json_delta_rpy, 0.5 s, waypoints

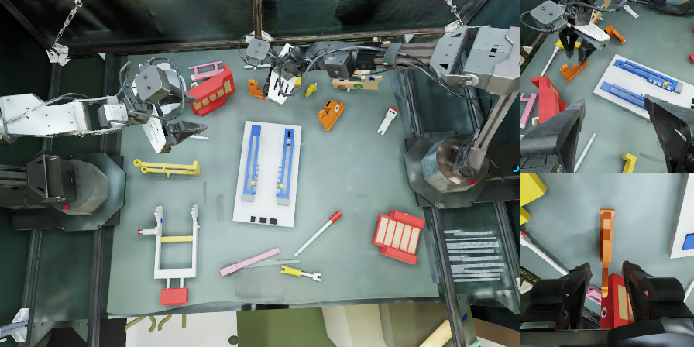R 248 -18 58, 20 45 -87, -93 38 -1, 32. L 98 138 238, 28 -77 -57, -93 -36 3, 62. Camera -204 20 861, 26 -1 -97, -6 -100 -1

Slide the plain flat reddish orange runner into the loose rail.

{"right": {"position": {"x": 11.1, "y": 16.9, "z": -33.2}, "rotation": {"roll": 0.3, "pitch": 0.0, "yaw": -1.7}}, "left": {"position": {"x": 0.1, "y": -0.9, "z": 2.9}, "rotation": {"roll": -0.4, "pitch": -0.2, "yaw": -0.1}, "grip": 1.00}}
